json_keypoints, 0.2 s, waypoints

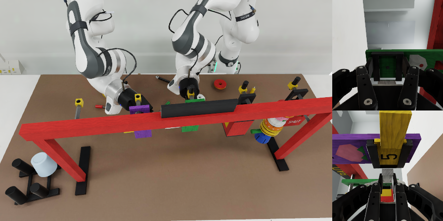R 668 -50 285, 69 73 -2, -2 -1 -100, 22. L 661 73 289, 100 0 -2, 2 -2 100, 52. Camera 1047 -42 876, -58 3 -81, 3 100 2
{"right": {"points": [585.4, -137.4, 287.9, 668.1, -49.8, 305.9, 667.3, -50.4, 264.3]}, "left": {"points": [541.0, 72.4, 290.5, 661.6, 71.8, 324.3, 660.4, 73.3, 252.8]}}

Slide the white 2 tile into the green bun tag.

{"right": {"points": [585.0, -126.3, 288.5, 667.3, -38.8, 296.7, 667.1, -39.0, 276.8]}, "left": {"points": [541.1, 72.2, 290.3, 661.3, 71.8, 304.0, 660.9, 72.5, 273.1]}}
